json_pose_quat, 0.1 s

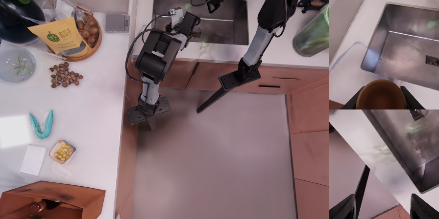R 334 -201 304, 0 -1 -100, 54 -84 1, 56. L 345 2 224, 77 -6 -64, -11 -99 -5, 34. Camera -173 271 1036, 17 -11 -98, -35 -93 4
{"right": {"position": [0.334, -0.201, 0.304], "rotation": [0.004, 0.960, 0.279, -0.003], "gripper": 0.056}, "left": {"position": [0.345, 0.002, 0.224], "rotation": [0.004, 0.904, -0.061, 0.424], "gripper": 0.034}}

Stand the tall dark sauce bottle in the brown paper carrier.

{"right": {"gripper": 0.057}, "left": {"position": [0.356, 0.000, 0.279], "rotation": [0.029, 0.882, -0.025, 0.470], "gripper": 0.000}}
